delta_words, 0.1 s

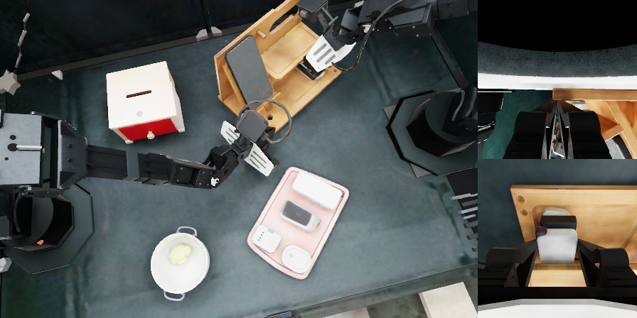R 161 610 452, -25 93 26, -73 0 -69, 46. L 49 642 285, 66 39 64, -70 2 72, 0. Camera 665, -4 95 32, 100 5 0

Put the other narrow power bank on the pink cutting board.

R left 1 up 3 away 1 tipaway 0 close 10 L left 13 down 26 near 1 tipnear 2 ccw 1 tipleft 3
